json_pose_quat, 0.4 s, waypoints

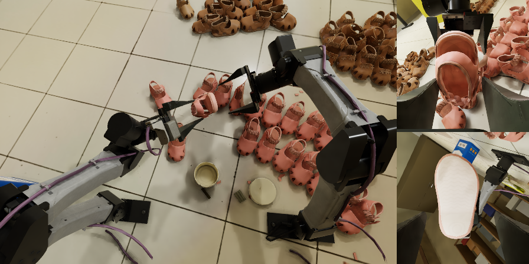R 358 -39 214, -15 86 -48, -75 -42 -52, 86. L 297 51 235, 39 -91 12, -76 -39 -52, 53. Camera 58 3 722, 34 7 -94, 9 -100 -4
{"right": {"position": [0.358, -0.039, 0.214], "rotation": [0.432, -0.798, 0.323, 0.268], "gripper": 0.086}, "left": {"position": [0.297, 0.051, 0.235], "rotation": [0.229, 0.435, -0.503, 0.711], "gripper": 0.053}}

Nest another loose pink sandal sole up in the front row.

{"right": {"position": [0.357, -0.038, 0.216], "rotation": [0.432, -0.797, 0.324, 0.269], "gripper": 0.087}, "left": {"position": [0.297, 0.051, 0.236], "rotation": [0.227, 0.432, -0.502, 0.714], "gripper": 0.014}}
